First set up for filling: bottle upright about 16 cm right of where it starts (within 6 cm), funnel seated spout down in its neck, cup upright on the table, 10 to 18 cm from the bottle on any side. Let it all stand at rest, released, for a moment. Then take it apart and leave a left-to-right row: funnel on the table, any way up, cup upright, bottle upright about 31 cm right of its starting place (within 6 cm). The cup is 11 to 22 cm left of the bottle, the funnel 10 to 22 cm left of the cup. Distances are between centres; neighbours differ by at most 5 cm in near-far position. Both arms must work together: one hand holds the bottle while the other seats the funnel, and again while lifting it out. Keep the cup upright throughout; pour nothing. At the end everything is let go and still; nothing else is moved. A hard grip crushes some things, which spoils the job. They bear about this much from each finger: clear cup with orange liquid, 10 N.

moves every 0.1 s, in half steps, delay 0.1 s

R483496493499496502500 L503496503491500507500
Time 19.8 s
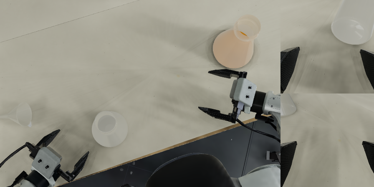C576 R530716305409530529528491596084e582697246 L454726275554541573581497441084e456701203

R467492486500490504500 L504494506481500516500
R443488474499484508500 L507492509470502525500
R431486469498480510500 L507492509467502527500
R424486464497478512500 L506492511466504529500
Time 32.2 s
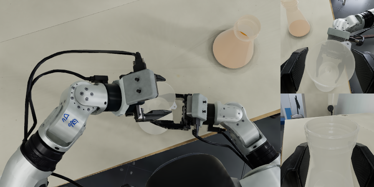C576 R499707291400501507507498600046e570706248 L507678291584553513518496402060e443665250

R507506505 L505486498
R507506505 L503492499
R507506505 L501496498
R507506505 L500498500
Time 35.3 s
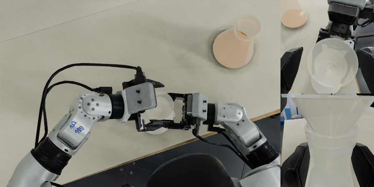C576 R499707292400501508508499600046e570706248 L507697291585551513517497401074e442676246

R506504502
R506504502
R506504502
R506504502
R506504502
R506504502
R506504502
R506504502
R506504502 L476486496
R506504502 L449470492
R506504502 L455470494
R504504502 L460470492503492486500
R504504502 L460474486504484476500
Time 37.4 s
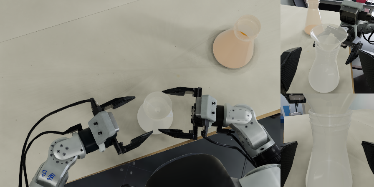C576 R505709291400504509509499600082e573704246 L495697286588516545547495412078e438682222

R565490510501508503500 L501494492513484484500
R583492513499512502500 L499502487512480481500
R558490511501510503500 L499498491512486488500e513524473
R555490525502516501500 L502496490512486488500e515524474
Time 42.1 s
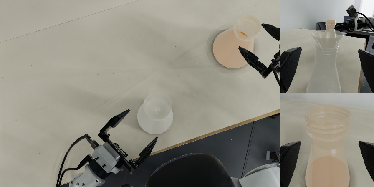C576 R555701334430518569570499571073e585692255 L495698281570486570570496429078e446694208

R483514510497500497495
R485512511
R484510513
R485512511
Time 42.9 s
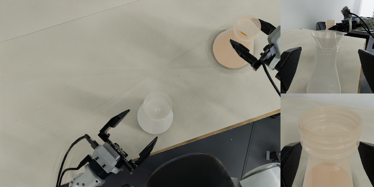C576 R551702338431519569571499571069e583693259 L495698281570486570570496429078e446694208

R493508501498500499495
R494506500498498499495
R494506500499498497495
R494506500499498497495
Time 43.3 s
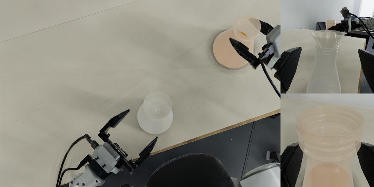C576 R551703338431519570571499570062e583693259 L495698281570486570570496429078e446694208

R494504500
R494502500
R496502500
hold
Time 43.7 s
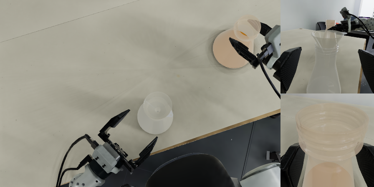C576 R550703338431520569570499571059e582693259 L495698281570486570570496429078e446694208

R498500499500500500495
R500500500500500500495
R500500500502500501495
R502500501500500500495
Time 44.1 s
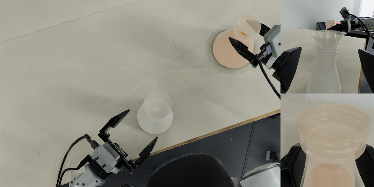C576 R550703338430520569570499571054e582693260 L495698281570486570570496429078e446694208

R502500501500502500495
R502500501500500500495
R500500500500500500495
R502500501500500500495
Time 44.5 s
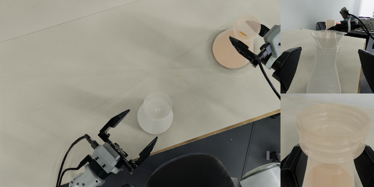C576 R550703338430520569570499571051e582694260 L495698281570486570570496429078e446694208

R502500501500500500508
hold
hold
hold
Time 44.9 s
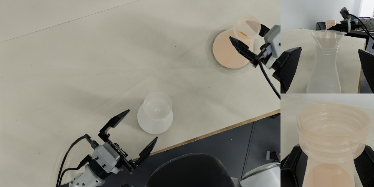C576 R550703338430520569570499571051e582693259 L495698281570486570570496429078e446694208

R494478498
R488456493500496500500
R458456481501486503500
R433462473505478504500
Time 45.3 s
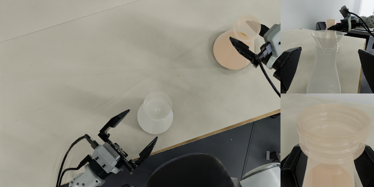C576 R549701337430522568569499572051e583692259 L495698281570486570570496429078e446694208

R429478468503476503500
R423486466501474503500
R419490465502474505500
R421490465503474503500
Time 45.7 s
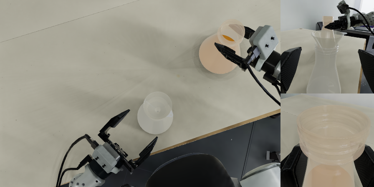C576 R536698332421522557558499582051e583692261 L495698281570486570570496429078e446694208

R420492463503474503500
R418494462501472503500
R422494463501474503500
R431502467501476503500
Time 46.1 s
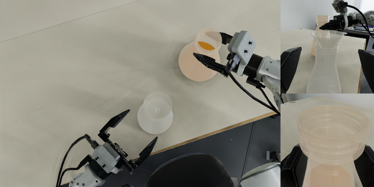C576 R524698327414521546546499589051e581693263 L495698281570486570570496429078e446694208

R442506472501480503500
R452506476501484503500
R459502479503486503500
R470498483503490503500
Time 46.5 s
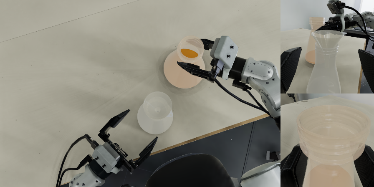C576 R515700322409522536537500593051e579695265 L495698281570486570570496429078e446694208

R480502490503492503500
R487506495503496503500
R488508497505496504500
R491508496
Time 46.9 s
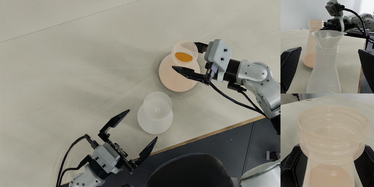C576 R513702321408522534535500594051e578696265 L495698281570486570570496429078e446694208

R493508497
R493508497
R493508497
R493506495
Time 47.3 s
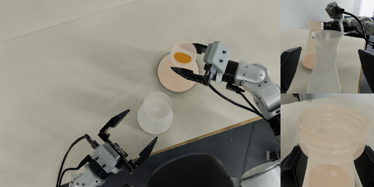C576 R513703321408519534534498594051e577696265 L495698281570486570570496429078e446694208

R495506496
R495506496498498499532
R495506496498498499532
R495500496499498502521
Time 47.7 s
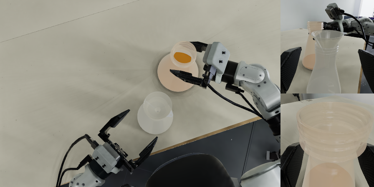C576 R513704321408520533534498594071e577697265 L495698281570486570570496429078e446694208

R496498498
hold
hold
hold
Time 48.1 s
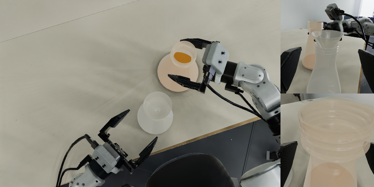C576 R512704321408520533533499594082e577697264 L495698281570486570570496429078e446694208

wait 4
R523496492
R546492482
R564486470501500503500
R567476463503498508500
R555476466505496509500
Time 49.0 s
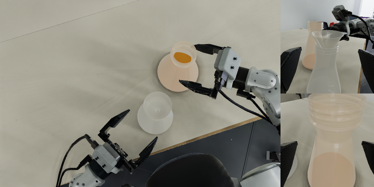C576 R522705316407520532533501594082e581695258 L495698281570486570570496429078e446694208

R525484454508490512500
R500496437508484516500
R490504431506482518500
R483510432505480513500
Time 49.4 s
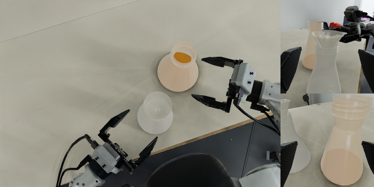C576 R524704307404511526526500597082e583695250 L495698281570486570570496429078e446694208

R478512437502482510500
R478512443501484507500
R481510451500486504500
R487508464501488503500
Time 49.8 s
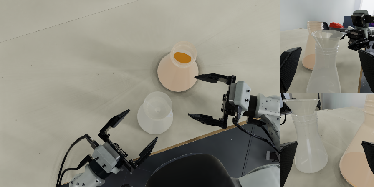C576 R521705298402505517517499599082e581697246 L495698281570486570570496429078e446694208

R488508471501490503500
R489508474499492502500
R490510476498494504500
R492510477497494501500
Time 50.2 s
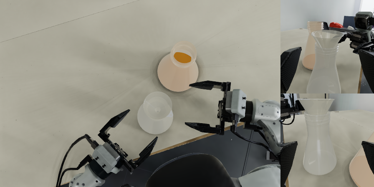C576 R519706294401503512512498599082e581698245 L495698281570486570570496429078e446694208

R491508479499494502500
R491510479497494501500
R491508479497494501500
R494508482
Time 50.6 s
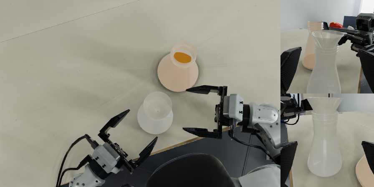C576 R517707291400502509509497600082e580698244 L495698281570486570570496429078e446694208

R496506488
R498504490
R499502493
R499502493
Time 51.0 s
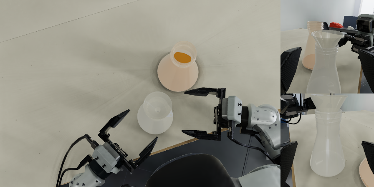C576 R517707290400502508508498600082e580699243 L495698281570486570570496429078e446694208

R499502493
R500502496
hold
hold
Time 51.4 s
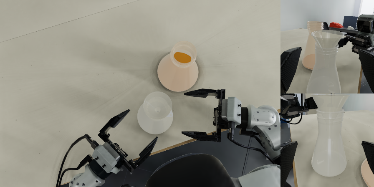C576 R517707290400502508508499600082e579699244 L495698281570486570570496429078e446694209

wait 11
R481500503500500500493 L514496514
R463502506500500500493 L527494529
R445504508500498500488 L540492538
R444506505501498498491 L541496536
R449506503501498498495 L535498530
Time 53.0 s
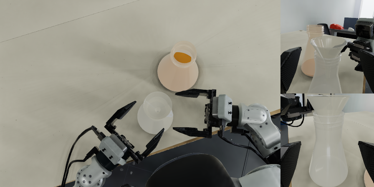C576 R509707291400501508508500600069e577701246 L500696287570485570570496429078e448697214

R459506500 L529502525
R472504499 L520502515
R477502499 L516500513
R478500500 L514502512
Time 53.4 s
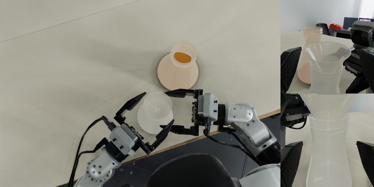C576 R504708292400501508508500600069e574703248 L504696290570485570570496429078e449700218

R477498499 L516498513
R478500500 L514500512
R479500498 L512500512
R479500498 L512500512
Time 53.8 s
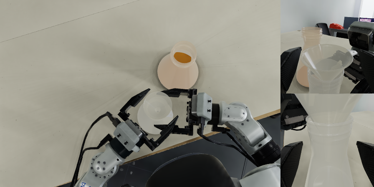C576 R501708292400501508508500600069e573704249 L506695292570486570570496429078e450701220

R483500499 L511500511
R487498499 L508500508
R494498500 L505500504
R496498498503500499469 L504500502500500500471
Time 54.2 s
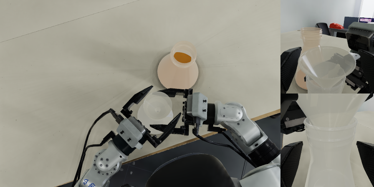C576 R499708292400502508508500600069e572705250 L507696294570486570570496429078e451702222

R496498498503500499469 L504498502502500501471
R496498498503498499482 L504498502502500501482
R496498498503498499492 L504498502502502501482
R498498499503498499492 L502498501500502500482
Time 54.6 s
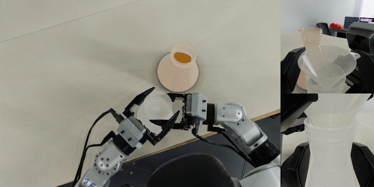C576 R499708292400502508508500600047e572705250 L507695294570486570570496429068e451702222

R498498499503500499492
hold
hold
hold
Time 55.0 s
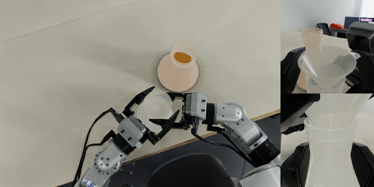C576 R499708292400503509509499600047e572705250 L507695294570486570570496429068e451702222

hold
L501472498
L501442498
L500416500
R502502505 L497408503
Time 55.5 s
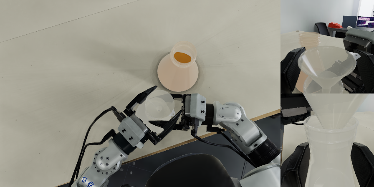C576 R498708291400502507507498600047e572705250 L508688293572487568569497427068e448699225

R502502505 L495412502
R503502503 L483434515491496507490
R503502503 L471456527484494517490
R503502503 L460498540475494524490
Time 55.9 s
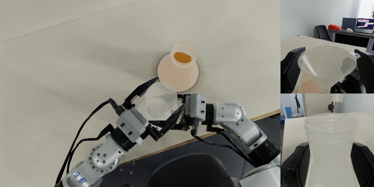C576 R498708291400502507507498600047e572705250 L507676295572493569569499428068e443692230

R501502503 L454528544471492527490
L449552546469492528490
L449560546469492528490
R519484497500504500490 L450568542469492528490
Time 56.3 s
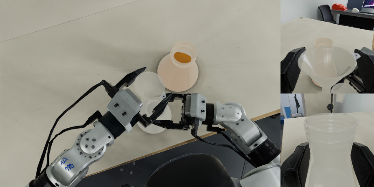C576 R498708292400502507507498600047e572705250 L502681300571515569570500429068e440684234

R535464493500508500490 L452574538468494530490
R528464494 L463550526479494519490
R540472497500508504490 L467540521485492515490
R560488497498514504490 L473536519488494514490
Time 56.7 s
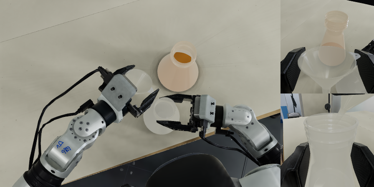C576 R504705291401504513513499599047e576701245 L496693304566538565571497429068e440681237

R580488494501518503490 L469540522483494519490
R557484498505512504490 L475526520489494515490
R557484508505512504490 L473528517489492515490
R565488516503516503490 L473530517489494517490
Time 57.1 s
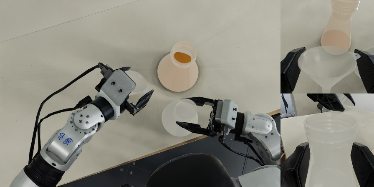C576 R515704291402503521521499598047e580698238 L494700305562549561571497430068e440680240

R582494521499522502490 L473536519485494520490
R560492516501518503490 L475526518490494513490
R555492529501518503490 L476526516490492513490
R559494542501520503490 L476526516489492517490
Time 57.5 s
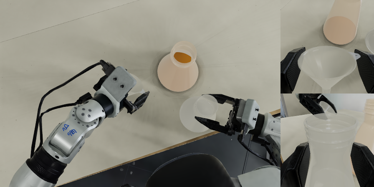C576 R527703294405502532532498595047e582695235 L491707306557561555572496430068e441679243

R571498553499526502490 L475532518485494520490
R553498539500520500490 L476524516489494515490
R547498548500520500490 L477524514489492515490
R545498560500522500490 L479526515489492517490
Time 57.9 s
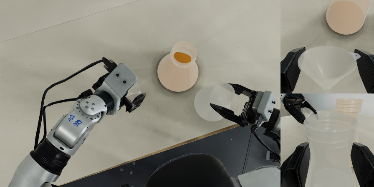C576 R536703301410502543543498590047e582695236 L489713306550571549572496431068e443678247

R552500573499528502490 L479530515488492519490
R543502552497522501490 L476522516491492516490
R535504556497524501490 L477524514491492516490
R529504562498524499490 L479526515491494516490
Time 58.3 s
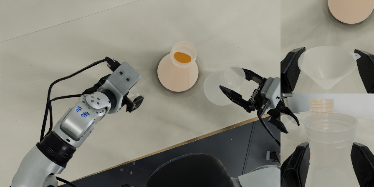C576 R542704311416502554554499584047e582696241 L488719306543580542573496432068e445678250

R526504567498524499490 L481528516491494516490
R526506556497520497490 L481524516494492515490e517508518
R521506539499516497490 L483514515498494510490
R515512526499512497490 L485512515499494508490
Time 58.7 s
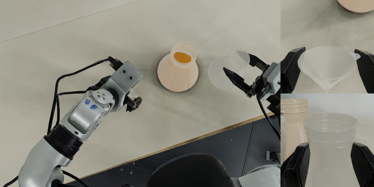C576 R545704321423502564564499577047e581698245 L487725306536586535574497432068e448679253

R511516520499508497490 L483510519502494505490
R508518516 L489514517502494505490
R508518512500504500490 L489510517502494505490
R507516509 L491508518503496503490
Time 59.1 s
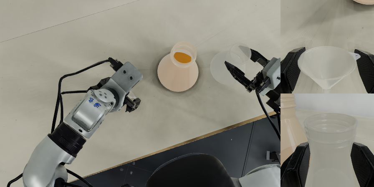C576 R547706324426502567567499574047e580699247 L486729306534588533574497433068e449680254

R505516509500504500490 L489508517503496503490
R502514510 L489506517505496504490
R503512508501504498490 L493504517505496504490
R504510506 L491500516506496502490
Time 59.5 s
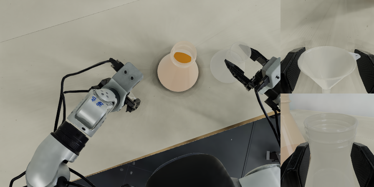C576 R547708326427501568568499573047e578700248 L486731306532589533575498433068e450681255

R504510502 L492498514504496502490
R503510499496500498538 L490496513504496502516
R503510499496500498538 L490496513504496502516
R503506499496500498527 L490494513506496502513
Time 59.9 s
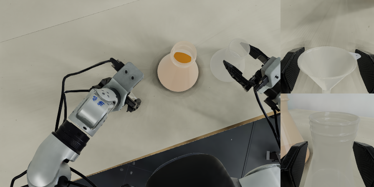C576 R547709326427501569569498573076e578700249 L486732306531589532575498434080e450681255

R502502501498500499507 L492492514506496500500
L495492513506496500500
L495492511
L497494507
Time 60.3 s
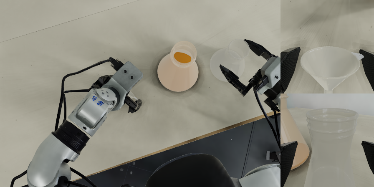C576 R547709326427502569569499573082e578700249 L485731307531589534575499434082e450681255

L498498504
hold
hold
hold
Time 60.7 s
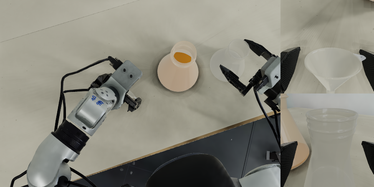C576 R547709326427502569569499573082e578700249 L485731308530589535576500435082e450681255

hold
R514498486 L492482492504500495500
R528494475 L485464483508500492500
R538488466 L486452477511502489500
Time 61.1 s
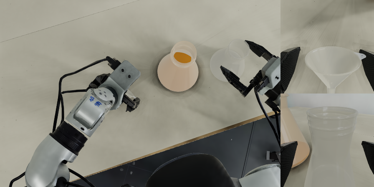C576 R550710324427504569569499573082e579700247 L481729307530588538577502436082e448680253

R535482469 L497452477510504487500
R530484474 L498458480508504486500
R526486478 L501462483507502488500
R517490485 L505476487504502491500
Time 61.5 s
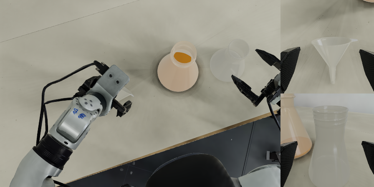C576 R555709319427503568568499573082e581698243 L479721304535583543577501436082e443678247

R514492488 L506480490503502493500
R514492488 L502484490503502493500
R516494487 L500484489503502493500
R516494487 L502484490503502493500
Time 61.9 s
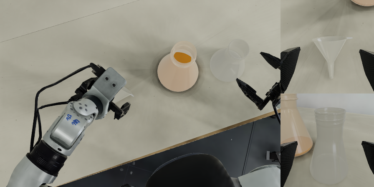C576 R556708317427503568568499573082e581697241 L478719303536582545577501436082e441677244

R515494489 L504482491500502494500
R515496489 L502484490500502494500
R513496490 L502488490500502494500
R509498493 L502492494
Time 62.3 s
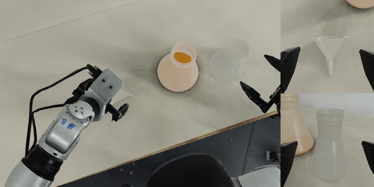C576 R558707315427502568568498573082e582696240 L478716302538580546576501435082e440676242

R508498497 L506496496
R505498498 L506500496
R505498498 L506500496
R504500500 L506500496
R504500500 L506500496
L503500497
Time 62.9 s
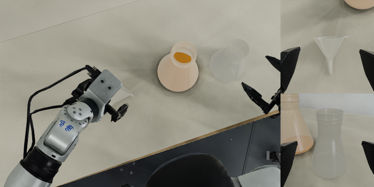C576 R559707315427502568568498573082e582696239 L478715302539579547576501435082e440675242

hold
hold
hold
hold
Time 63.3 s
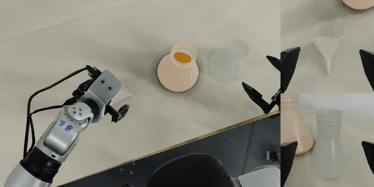C576 R559707315427502568568498573082e582696239 L478715301540579546576499435082e440675241

hold
hold
hold
hold
